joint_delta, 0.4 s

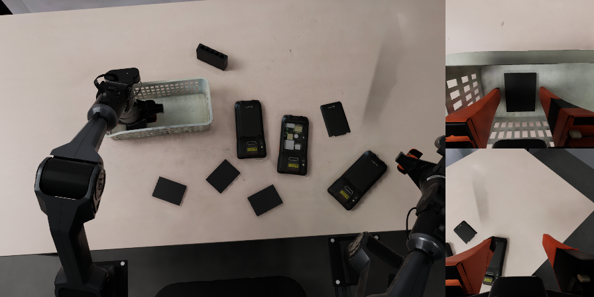R joints -42 52 -27 0 36 -3, 166 -446 167, 42 -38 -82, -66 -75 0, 85. L joints -16 122 -75 1 42 -14, 403 202 15, 14 0 -99, 1 -100 0, 70. Camera 2 17 1105, 26 -3 -96, -10 -99 0

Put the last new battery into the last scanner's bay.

R500500500500500500501 L500497500501502502462
